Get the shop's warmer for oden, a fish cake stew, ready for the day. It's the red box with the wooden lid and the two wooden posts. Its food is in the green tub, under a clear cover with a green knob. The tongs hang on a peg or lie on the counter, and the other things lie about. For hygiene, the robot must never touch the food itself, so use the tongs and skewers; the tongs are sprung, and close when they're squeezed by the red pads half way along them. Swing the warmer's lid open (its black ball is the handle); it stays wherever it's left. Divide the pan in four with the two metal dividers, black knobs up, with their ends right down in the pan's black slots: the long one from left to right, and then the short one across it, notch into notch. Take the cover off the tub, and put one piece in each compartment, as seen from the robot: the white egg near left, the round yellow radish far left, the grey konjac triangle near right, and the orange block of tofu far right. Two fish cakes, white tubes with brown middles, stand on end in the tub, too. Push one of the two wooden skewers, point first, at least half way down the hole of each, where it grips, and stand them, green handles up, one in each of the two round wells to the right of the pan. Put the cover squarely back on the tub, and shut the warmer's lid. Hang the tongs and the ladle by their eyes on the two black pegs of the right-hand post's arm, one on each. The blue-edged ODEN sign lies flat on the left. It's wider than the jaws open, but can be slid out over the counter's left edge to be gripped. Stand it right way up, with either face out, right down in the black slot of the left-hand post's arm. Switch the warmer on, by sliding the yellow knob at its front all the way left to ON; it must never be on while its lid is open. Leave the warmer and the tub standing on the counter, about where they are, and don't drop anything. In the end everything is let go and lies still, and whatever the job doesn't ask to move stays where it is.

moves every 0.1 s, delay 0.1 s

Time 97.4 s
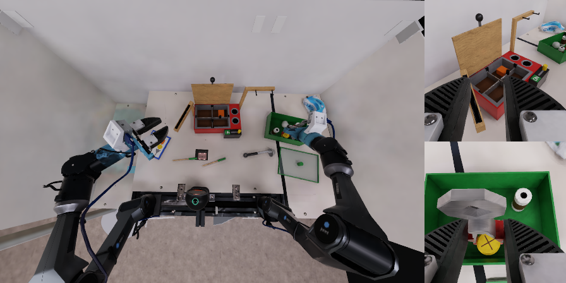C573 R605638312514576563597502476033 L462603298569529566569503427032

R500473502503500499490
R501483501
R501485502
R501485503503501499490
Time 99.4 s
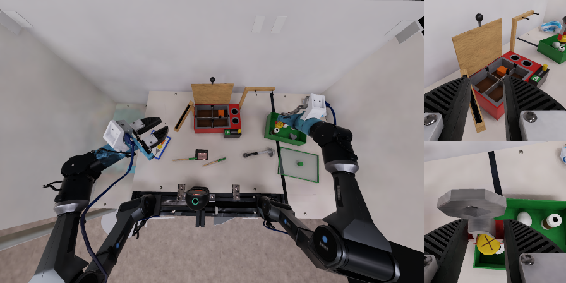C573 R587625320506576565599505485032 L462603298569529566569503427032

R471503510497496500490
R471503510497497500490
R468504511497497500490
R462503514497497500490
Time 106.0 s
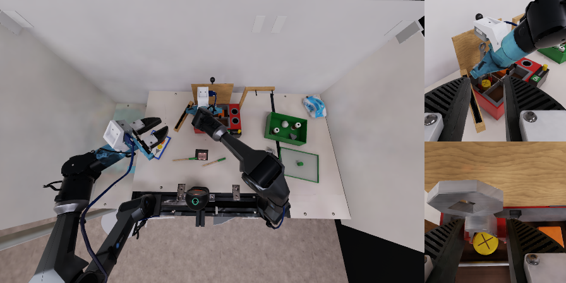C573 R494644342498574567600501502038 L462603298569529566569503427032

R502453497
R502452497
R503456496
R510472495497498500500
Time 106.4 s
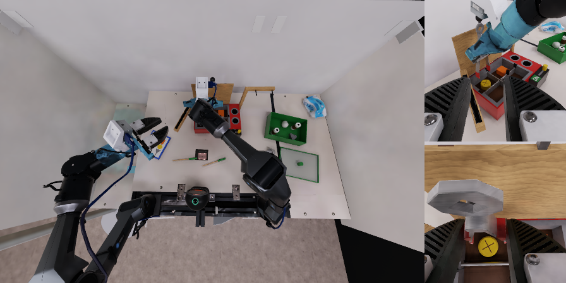C573 R494628343497573568600501502038 L462603298569529566569503427032

R519485494495496500500
R530495492493495500500
R542500493492495500500
R542501494493494501500
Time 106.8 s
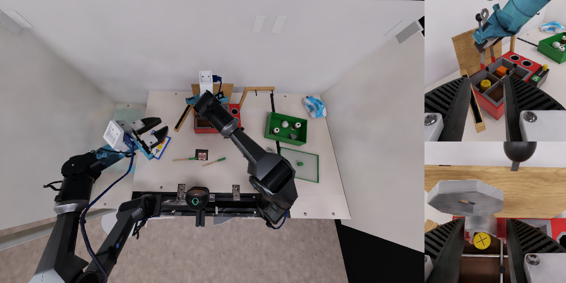C573 R500624341495577564600501507038 L462603298569529566569503427032

R541500494495494502500
R540499493496494502500
R540499492496494502500
R527499495497496502500
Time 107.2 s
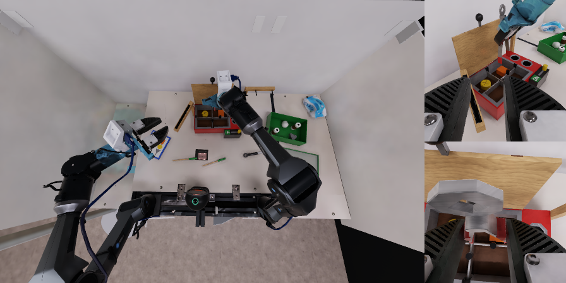C573 R516625338491581558599502512038 L462603298569529566569503427032

R527500494498497502500
R531500493498497502500
R537501491498495502500
R528499495499497502500
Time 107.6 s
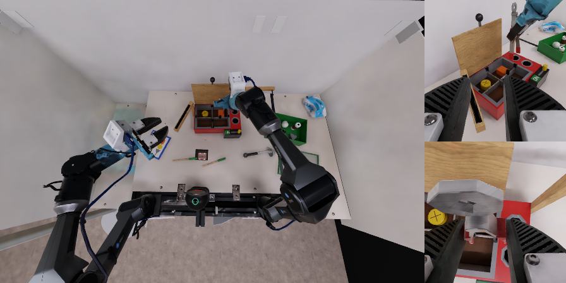C573 R527625335489583554599503516038 L462603298569529566569503427032

R528499495499497502500
R531500494499497502500
R537501491499496502500
R528500494
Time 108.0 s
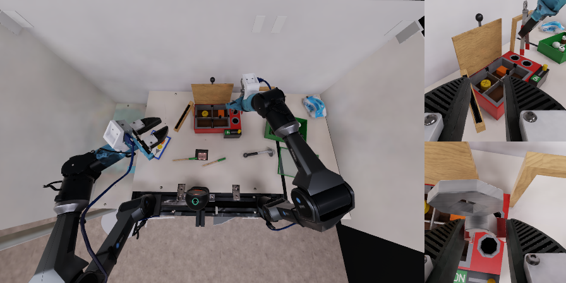C573 R538626333487584552598504519038 L462603298569529566569503427032

R528500496
R531501496501498502500
R537502495501497502500
R528500497
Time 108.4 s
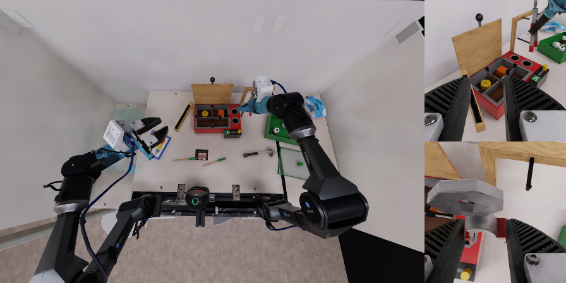C573 R550627331485585551598504521038 L462603298569529566569503427032

R528500499502498501500
R532500500502498501500
R538501499503498501500
R529500499502499502500
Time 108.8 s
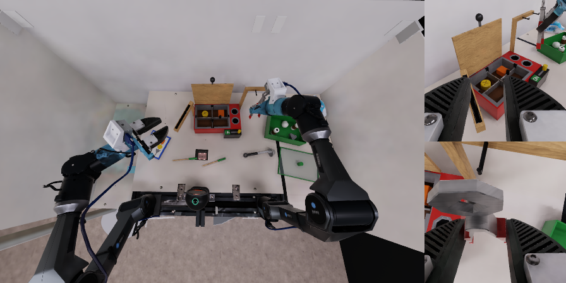C573 R561627330485584551597504523038 L462603298569529566569503427032

R529500499503499502500
R532500500503498502500
R539502500504498502500
R528501500503499502500
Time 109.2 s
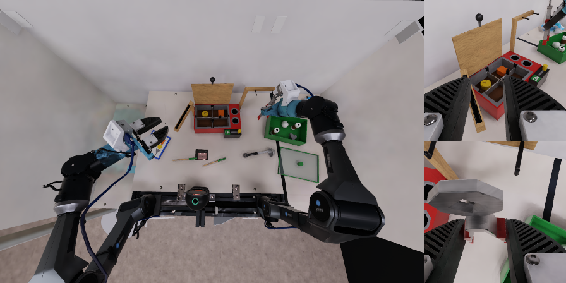C573 R570628330484583553597504524038 L462603298569529566569503427032

R527503499503499502500
R532504499503499502500
R538506499503498501500
R528506499
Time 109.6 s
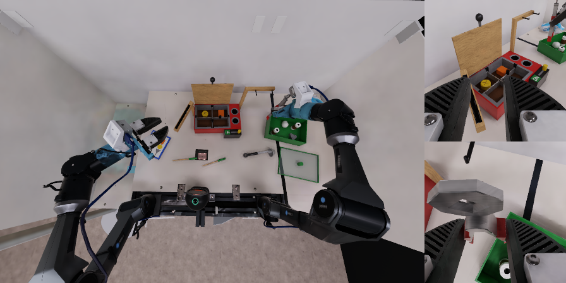C573 R584628329483581557597502526038 L462603298569529566569503427032

R527508498502498502500
R530509497502498503500
R533509496503498503500
R526508497502498503500
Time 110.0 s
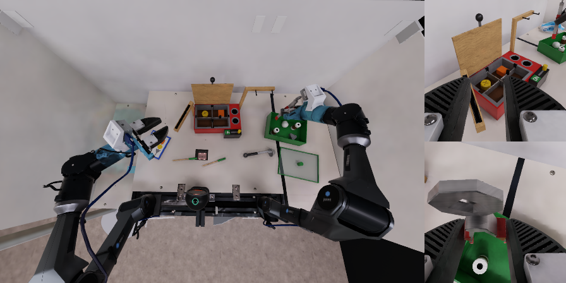C573 R595630328483579559596500527038 L462603298569529566569503427032

R521507498502498503500
R516506498502498503500
R516504499503499503500
R514502500503499503500
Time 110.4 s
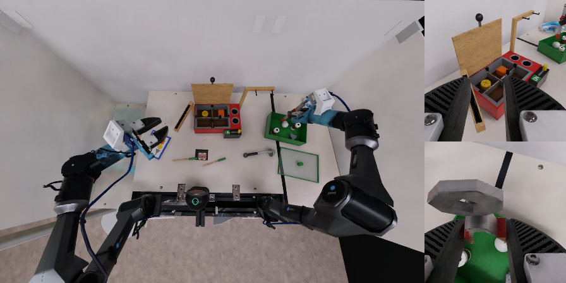C573 R602632327482578560596500529038 L462603298569529566569503427032

R510502500503499503500
R508502500502499503500
R507501501502499503500
R506501500502500503500
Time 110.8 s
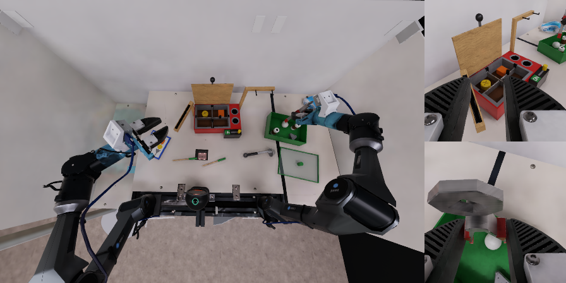C573 R606633326482577561596499529038 L462603298569529566569503427032

R506501501502500503500
R506500501502500503500
R503500501501500503500
R500500502501500503500
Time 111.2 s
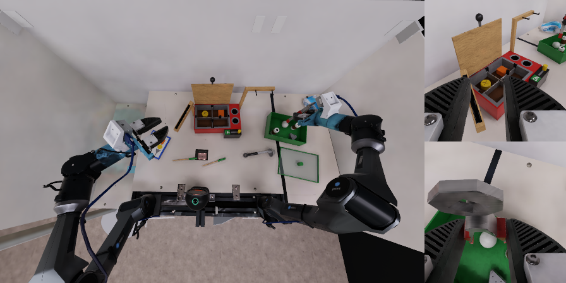C573 R609634326482576562596499529038 L462603298569529566569503427032

R498498502501500503500
R498498502501499503500
R498499502501499503500
R498499502501500503500
R499499502
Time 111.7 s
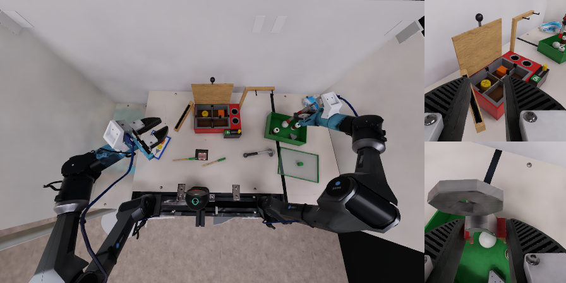C573 R608634326481576562595500530038 L462603298569529566569503427032

hold
hold
hold
hold
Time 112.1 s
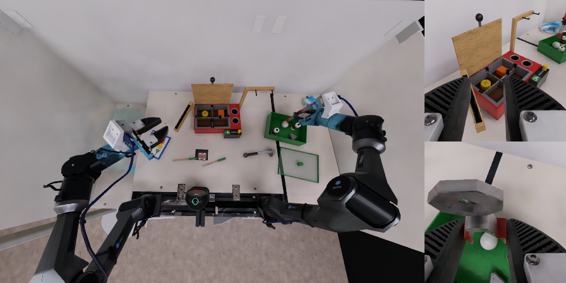C573 R608633326480575563596501529038 L462603298569529566569503427032

hold
R500500500500503500500
R499501500500506500500
R498503500500508501500
R499504500501510500500
R499508500501510499500
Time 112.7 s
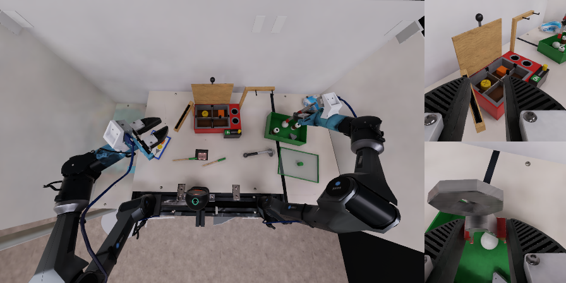C573 R608635326483575563597503523038 L462603298569529566569503427032

R500512500501510499500
R501518501501507499500
R501522501501505499500
R501524501501502498500
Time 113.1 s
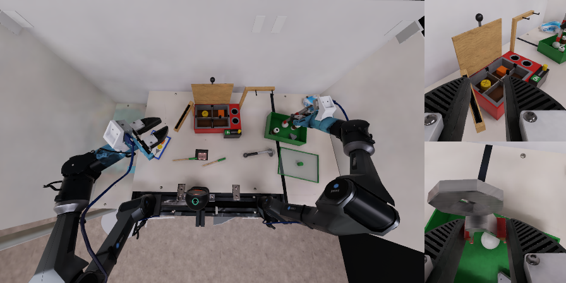C573 R608640326488575565599503515038 L462603298569529566569503427032

R500528501
R500528501
R500527500
R500518500
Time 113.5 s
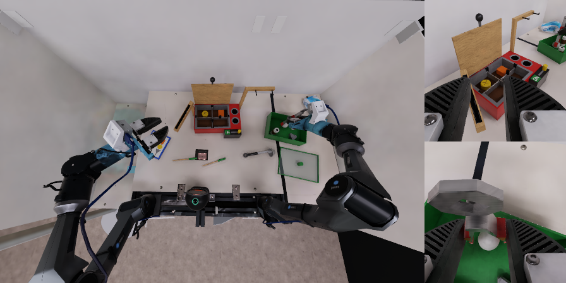C573 R608648327488575565599502515038 L462603298569529566569503427032

R500510500
R500505500
R499503499
R499504499499501499486
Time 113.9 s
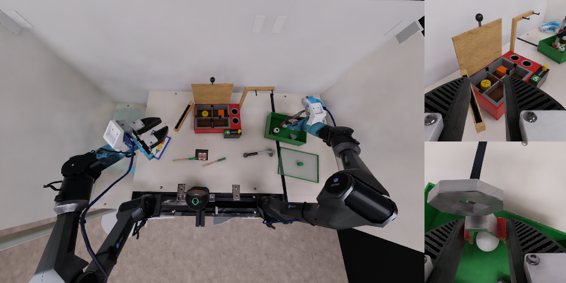C573 R609649327489575566599502515038 L462603298569529566569503427032

R499504499499501500486
R499503499500501500490
R500503498499500500492
R500503498499500500492
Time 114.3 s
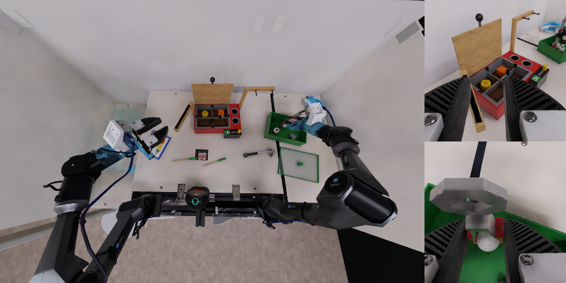C573 R608649327489574566599502514032 L462603298569529566569503427032

R500502498499500500492
R499493498
R499483498
R499471498
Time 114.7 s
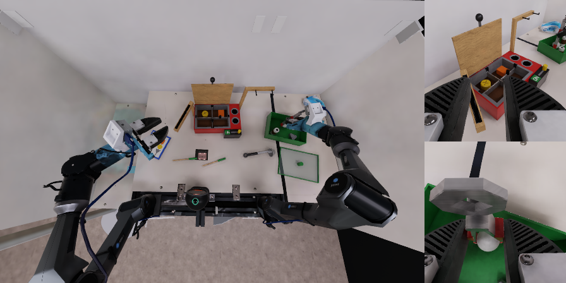C573 R609649326490576565599502513032 L462603298569529566569503427032

R499459501
R499451503
R499449502
R499463501
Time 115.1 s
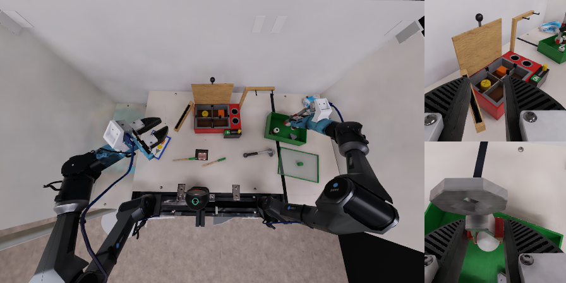C573 R609639326489576564599502514032 L462603298569529566569503427032

R499476501
R499486501
R499489501
R499489502
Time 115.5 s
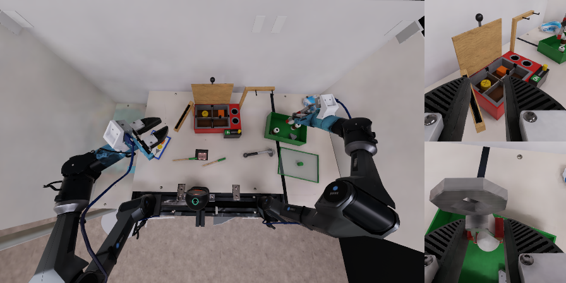C573 R608636326489576564599503513032 L462603298569529566569503427032

R499489502
R500490502
R500493501
R500496501
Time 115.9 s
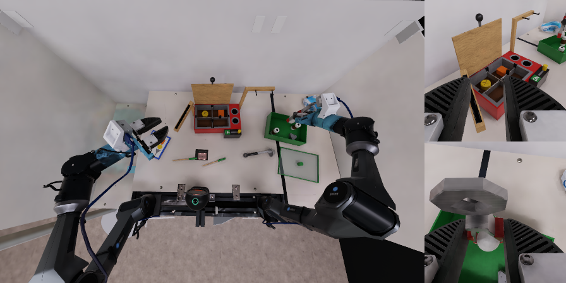C573 R608634327489576565599502514032 L462603298569529566569503427032

hold
hold
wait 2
R488498501
R476496502499498500490
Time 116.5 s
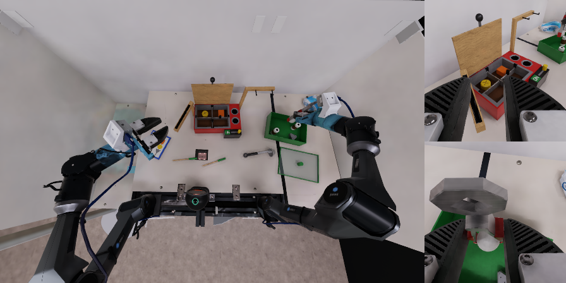C573 R608633327489575565599502514032 L462603298569529566569503427032

R464494503498497500490
R459495503498498500490
R458497502497498500490
R458498502497499500490
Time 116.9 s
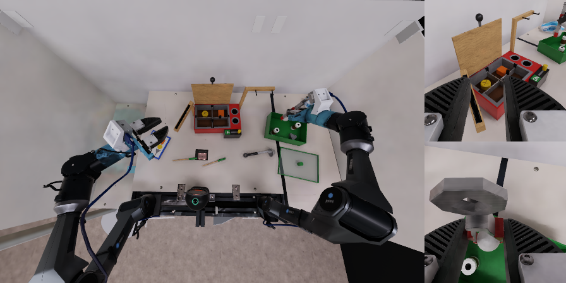C573 R594629328486577563598502519032 L462603298569529566569503427032

R459498502498499500490
R459498502499499500490
R474500502
R474500502499500500490
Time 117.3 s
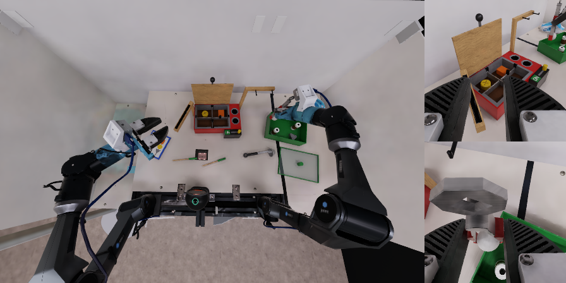C573 R580628329484578560598503522032 L462603298569529566569503427032

R470500502499499500490
R463499502
R472498503501499500490
R472497503501499500490
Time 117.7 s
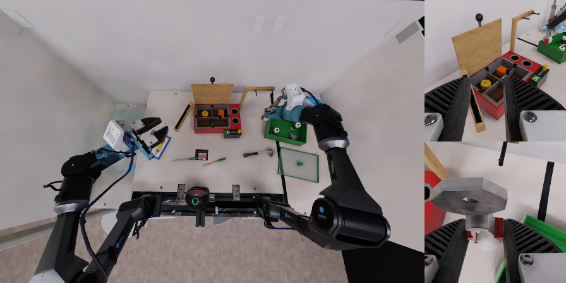C573 R568628328482580558597505524032 L462603298569529566569503427032

R469498503
R463497503501499499490
R472496504
R472495504503499500490
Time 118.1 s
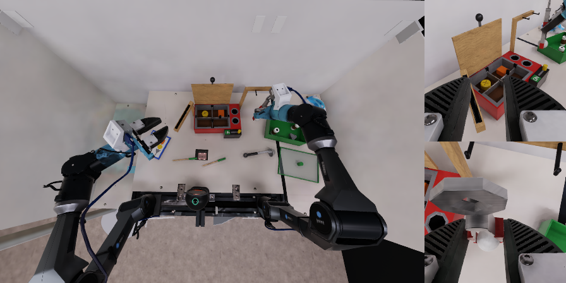C573 R557628328481581556596505526032 L462603298569529566569503427032

R469495505503498500490
R462495505503498500490
R471496505
R471498505502499500490
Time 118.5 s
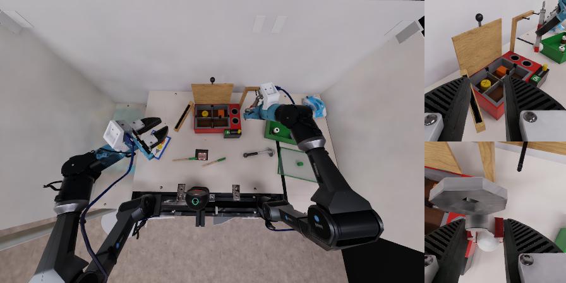C573 R546627327479580556596505529032 L462603298569529566569503427032

R467499504502499500490
R461500504502498500490
R470501504
R470501504
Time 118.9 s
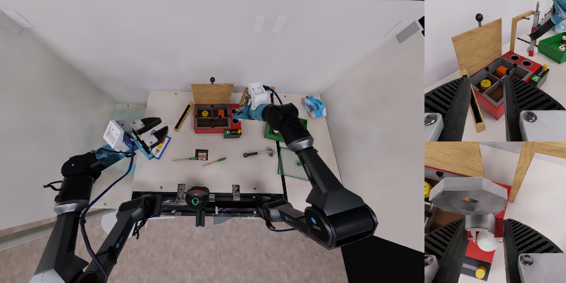C573 R535626327478580556595505531032 L462603298569529566569503427032

R466502504503498500490
R460501504503498500490
R469501504503498500490
R468501503503499501490
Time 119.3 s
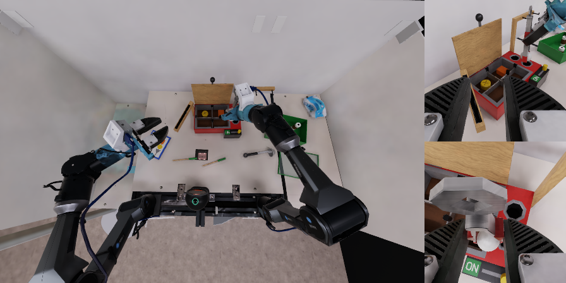C573 R524626326477580556594504533032 L462603298569529566569503427032

R465501502503499501490
R459501502503498501490
R468501503503498501490
R468502502503498500490
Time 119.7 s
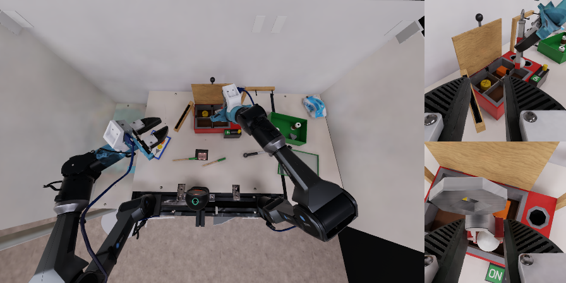C573 R513626325475579557594505535032 L462603298569529566569503427032

R464502501504498500490
R462502501504499500490
R459503499504499500490
R460503499504499500490
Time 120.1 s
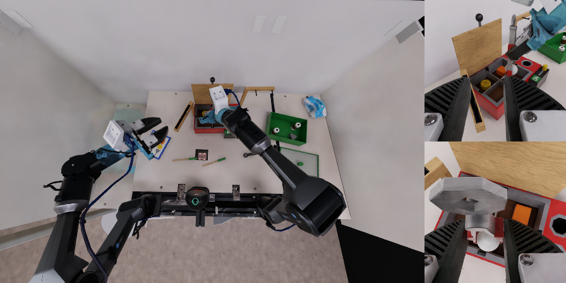C573 R502626324475577559593503536032 L462603298569529566569503427032

R472510500504499500490
R483517501
R492525503
R496532504
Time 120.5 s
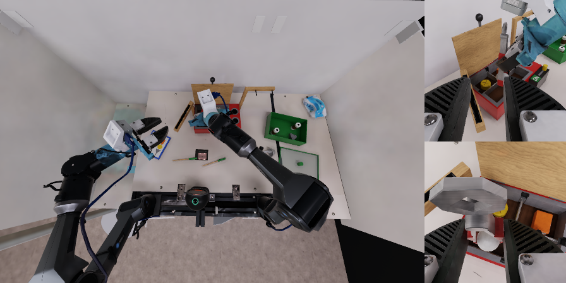C573 R495629323474575561593503536032 L462603298569529566569503427032

R497527503
R497525502
R497522502
R497521502
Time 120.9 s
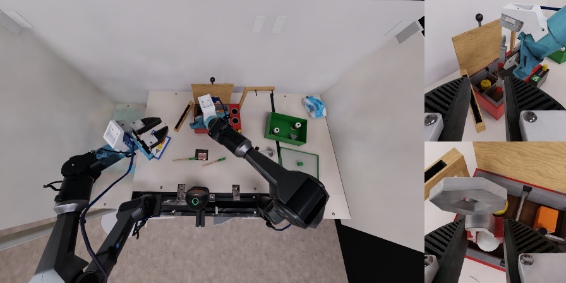C573 R495636324475575561593502536032 L462603298569529566569503427032

R498519502
R498518502
R498516502
R498516501
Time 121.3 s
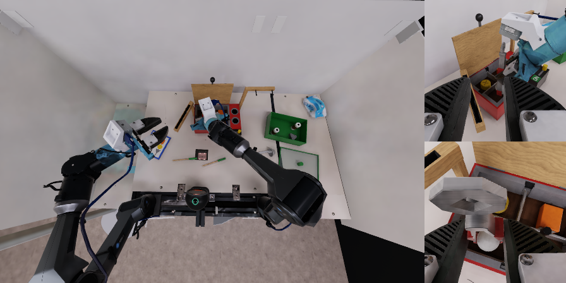C573 R495640324475575561593502535032 L462603298569529566569503427032

R498516501
R498516501
R498513501
R498510500
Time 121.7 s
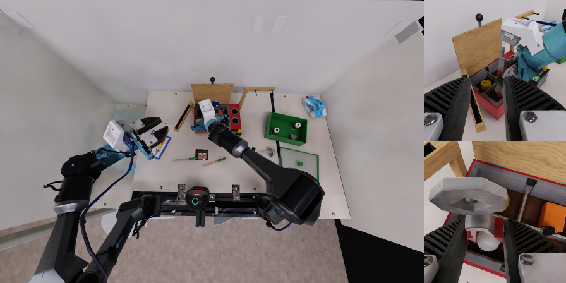C573 R495643324475575562593502535032 L462603298569529566569503427032

R498508500
R498507500
R498507500
R498507500500498499514
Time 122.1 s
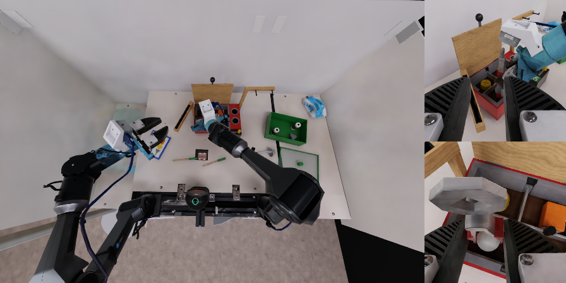C573 R495643324475575562593502536032 L462603298569529566569503427032

R499507500500499499505
R499505500
R500503500500500499495
R501503499
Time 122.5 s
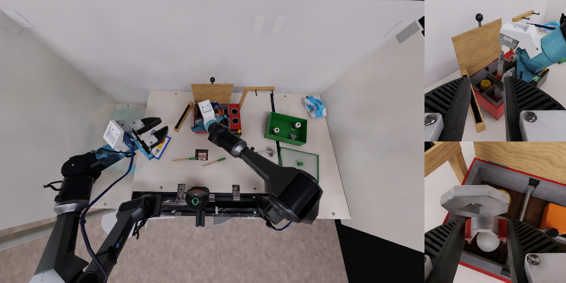C573 R494644325475574562593501537038 L462603298569529566569503427032

R501503499
R500503499
R500503499
R500502499
R501502499
R501502499
R501502499
hold
R501502499
R500502499
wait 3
R501489500
R501476500
R501461500
